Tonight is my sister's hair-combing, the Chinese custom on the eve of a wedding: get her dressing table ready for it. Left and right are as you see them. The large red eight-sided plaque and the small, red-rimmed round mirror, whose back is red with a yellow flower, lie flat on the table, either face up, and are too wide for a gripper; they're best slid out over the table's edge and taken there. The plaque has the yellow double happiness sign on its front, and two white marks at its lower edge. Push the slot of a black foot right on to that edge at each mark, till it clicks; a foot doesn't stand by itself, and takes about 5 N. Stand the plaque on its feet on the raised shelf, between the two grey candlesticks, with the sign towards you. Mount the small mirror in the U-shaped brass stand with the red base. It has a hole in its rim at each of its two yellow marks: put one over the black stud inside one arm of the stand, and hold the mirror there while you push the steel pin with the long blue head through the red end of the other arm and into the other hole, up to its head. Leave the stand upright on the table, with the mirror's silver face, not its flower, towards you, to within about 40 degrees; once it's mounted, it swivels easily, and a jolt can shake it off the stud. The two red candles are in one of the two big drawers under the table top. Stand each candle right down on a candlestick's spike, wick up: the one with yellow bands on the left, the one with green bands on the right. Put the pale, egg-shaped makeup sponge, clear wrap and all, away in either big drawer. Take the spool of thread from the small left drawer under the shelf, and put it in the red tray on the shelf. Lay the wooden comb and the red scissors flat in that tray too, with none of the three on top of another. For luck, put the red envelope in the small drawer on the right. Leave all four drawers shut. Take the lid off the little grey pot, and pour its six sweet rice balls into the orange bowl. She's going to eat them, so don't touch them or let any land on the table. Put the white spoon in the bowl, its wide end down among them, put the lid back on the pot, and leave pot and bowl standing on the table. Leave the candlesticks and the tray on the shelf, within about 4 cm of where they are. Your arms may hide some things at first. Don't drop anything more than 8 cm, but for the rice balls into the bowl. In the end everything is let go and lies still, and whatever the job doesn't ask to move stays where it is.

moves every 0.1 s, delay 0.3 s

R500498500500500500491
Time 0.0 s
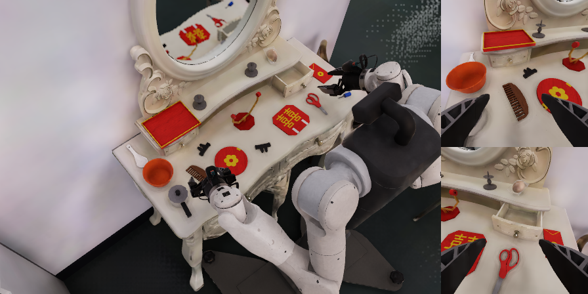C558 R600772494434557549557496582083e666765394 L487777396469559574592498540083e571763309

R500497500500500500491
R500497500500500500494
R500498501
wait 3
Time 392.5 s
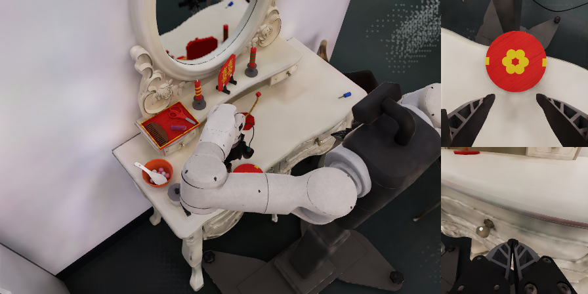C558 R616821463427554542550500586000e706725410 L513791412512599493449500414066e492692345

L500497500500500500464
L500497500500500500477
L500499501500500500495
hold
hold
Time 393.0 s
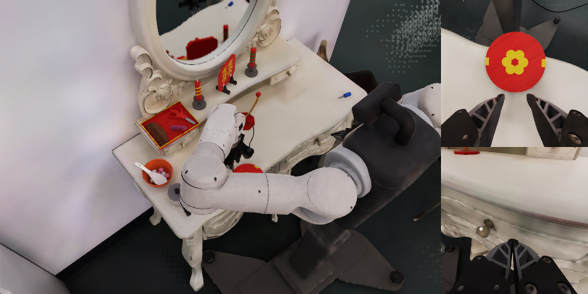C558 R616821463427554542550500586000e706725410 L513791411512599493449500414033e492692345

L500500499500498500500e500500499
L499502492499495498500e500501493
L498505482497490494500e499502484
L498507473496485491500e500503476
L499508467496479489500e501504469
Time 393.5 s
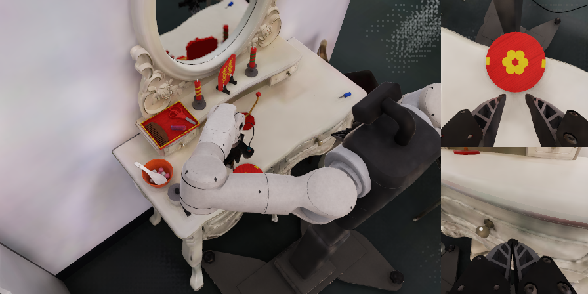C558 R616821463427554542550500586000e706725410 L513791411513599493451500413031e492692344

L502509463495475486500e503505462
L507509460495471483500e506508457
L511508461495467481500e510510452
L516506463496464478500e515512449
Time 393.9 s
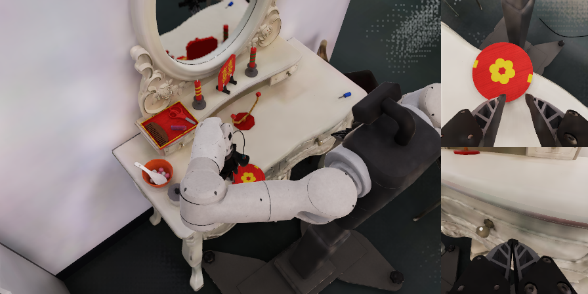C558 R616821463427554542550500586000e706725410 L513794399529595493474500403031e492694333

L520504468497461476500e520513447
L521502474497459475500e526516447
L522500481498458473500e531519448
L523499487499456471500e537521451
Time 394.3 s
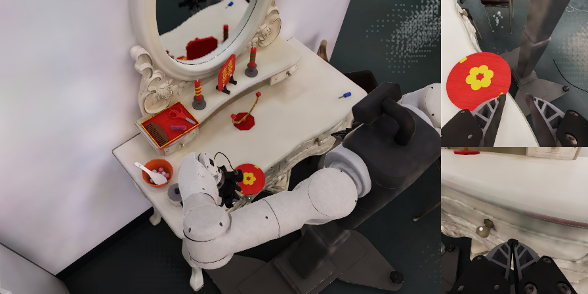C558 R616821463427554542550500586000e706725410 L520796384557582509523494403031e498698314

L520499491499455470500e543522453
L517496500501456469500e548525459
L513495504502457468500e551526465
L510496506503458467500e554526471
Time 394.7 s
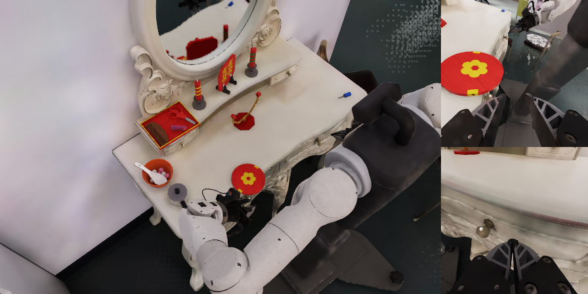C558 R616821463427554542550500586000e706725410 L529796377568555549570472434031e512706293

L507498506504459467500e556525478
L505500506505462467500e556524484
L503502507506465468500e554523490
L502503507506467469500e552521496
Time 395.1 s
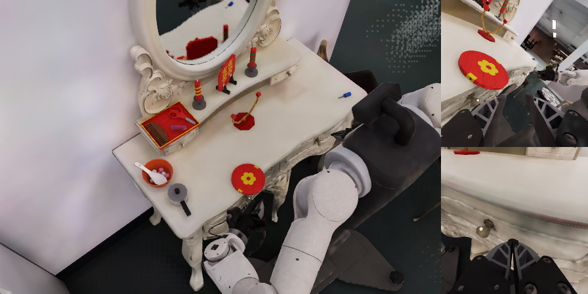C558 R616821463427554542550500586000e706725410 L534793379543524587575437481031e533716279

L503504506506471471500e549518500
L505504506507474473500e545517503
L504505507507478477500e539515506
L505505507507482480500e532512507
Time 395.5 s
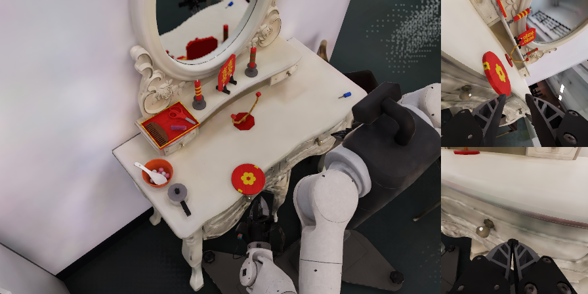C558 R616821463427554542550500586000e706725410 L535794381501506600541409505031e555725276

L504504506505486484500e525509507
L504504504504490488500e519506505
L502501502503494493500e511503503
L501501501501498498500e504501501
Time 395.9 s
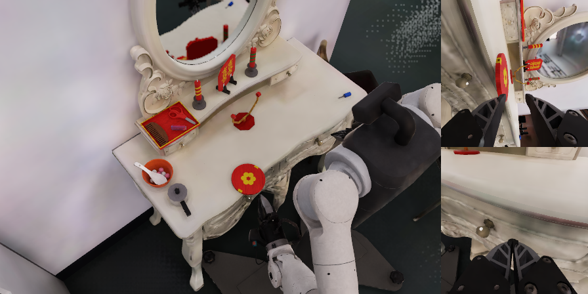C558 R616821463427554542550500586000e706725410 L536795383473500596512401503031e569731278

hold
hold
hold
hold
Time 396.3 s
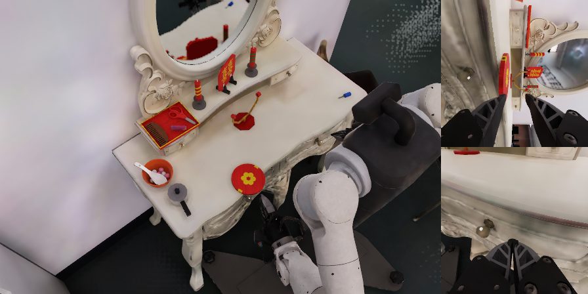C558 R616821463427554542550500586000e706725410 L537796384464500593500400500031e574733279

L499506503
L498510506
L498511507
L498511506
L499509504
L498505505
L498503507
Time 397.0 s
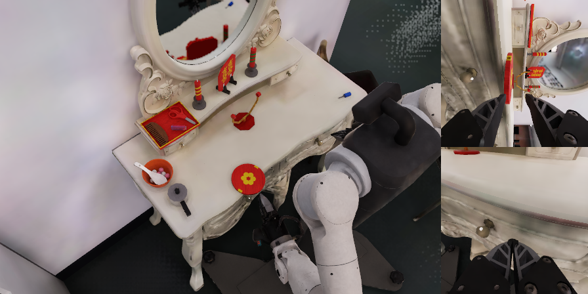C558 R616821463427554542550500586000e706725410 L536800387464499593501400500031e574736281

L497502508
L498502507
L498502506
L499502505
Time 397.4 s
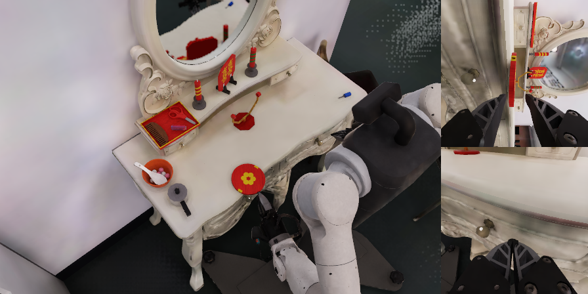C558 R616821463427554542550500586000e706725410 L535802389464500593501400500031e574738283

L499502504
L499501504
L499501504
L499500504
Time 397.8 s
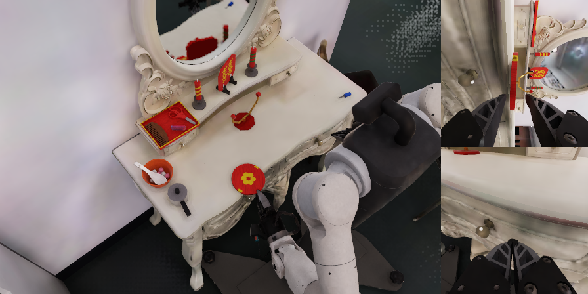C558 R616821463427554542550500586000e706725410 L534802391464500593501400500031e573740284

L499500505
L499500505
L499499505
L499499505
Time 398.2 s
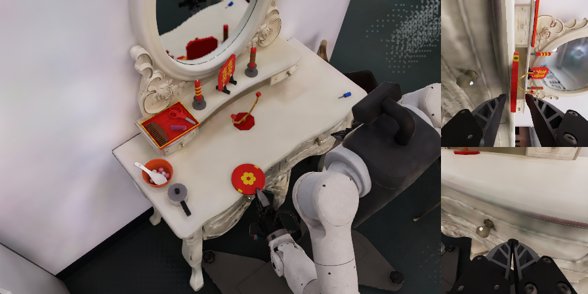C558 R616821463427554542550500586000e706725410 L534803393464500593501400500031e573741284

L498499506
L498499506
L499499505
L500500503
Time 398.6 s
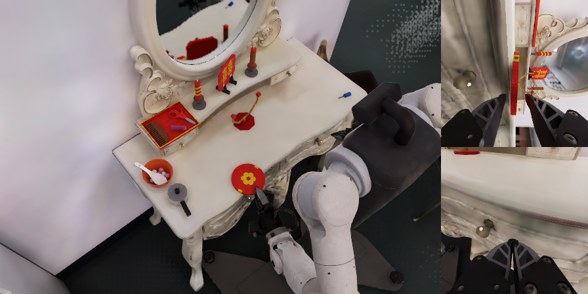C558 R616821463427554542550500586000e706725410 L533803395464500593500400500031e573742285

L500500502500500499469
L500500501500500499469
L500499500500500500482
L500499500500500500492
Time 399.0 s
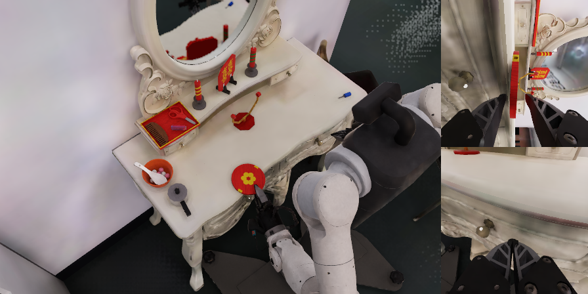C558 R616821463427554542550500586000e706725410 L532803396464500593500400500025e573743286

L500499500500500500492
L500499500500500500492
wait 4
L500488500
L500475500
L500467500
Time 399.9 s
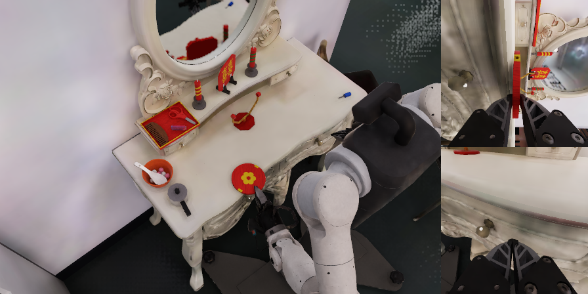C558 R616821463427554542550500586000e706725410 L533802396464500593500400500009e573742285

L500467500
L500480501
L500493501
hold
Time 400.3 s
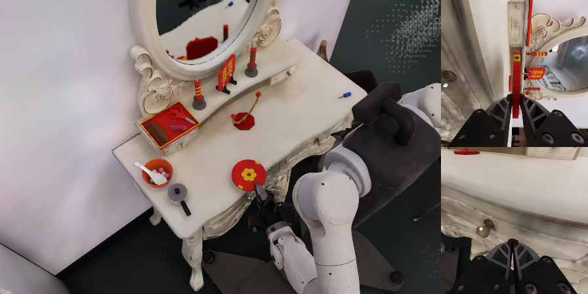C558 R616821463427554542550500586000e706725410 L533793396464501593500400501009e573738282

hold
R500498500500500500534
R500497500500500500534
R501498500500500500525
R501499500500500500506
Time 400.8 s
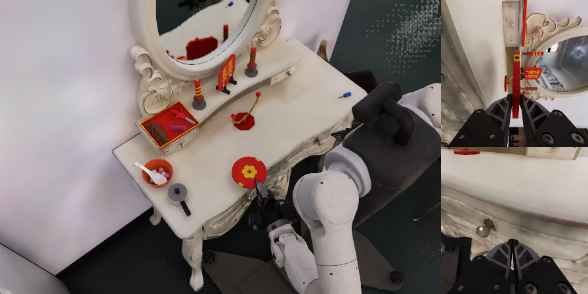C558 R616821463427554542550500586000e706725410 L533790396464500593500400500009e573735280

hold
hold
hold
R502499501499500500500e501497501
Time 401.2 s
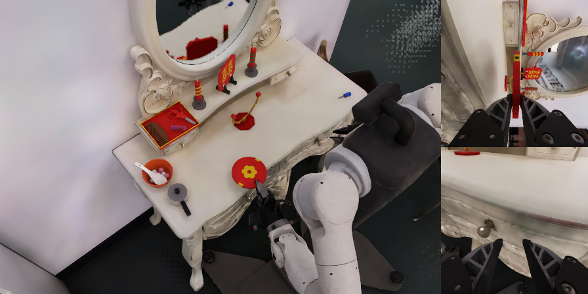C558 R617821463427554542550500586033e707724410 L533790396464500593500400500009e573735280

R510498502496499499500e503492501
R519496503493498499500e505485500
R527491505491498500500e507478501
R531485506490498500500e507473502
R530478506489497501500e507470504
R524471505489496503500e506469506
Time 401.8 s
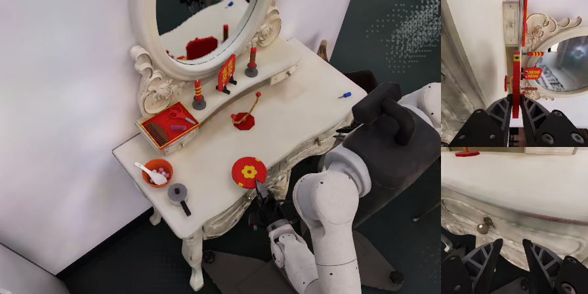C558 R621819464426557536548507587033e708720410 L533790396464500593500400500009e573735280

R518465505490495504500e504470507
R512463504491494505500e502472508
R506465504492494506500e501477508
R503472502494495505500e500483507
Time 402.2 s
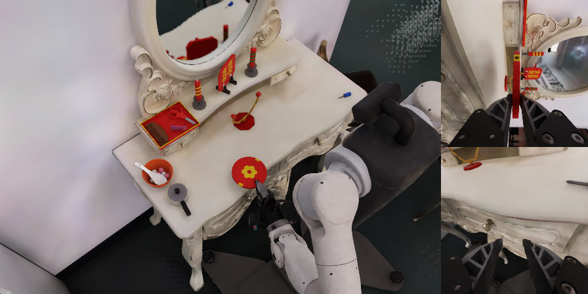C558 R630811465423559525544522587033e710710412 L533790396464500593500400500009e573735280

R502483502497497502500e500489504
R502494501e500495502
hold
hold
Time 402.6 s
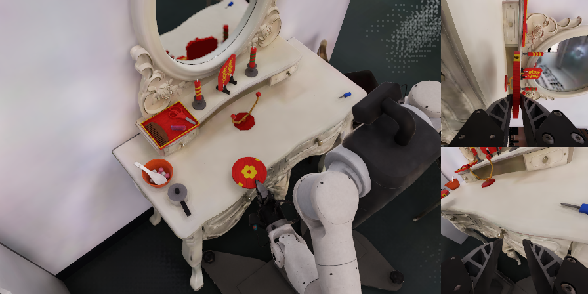C558 R633796466416554511534536587033e711701415 L533790396464500593500400500009e573735280

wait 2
R500501503502496499500e499501505
R502503512507486495500e497503520
R504505528513473491500e492506538
R506504545517464487500e485507553
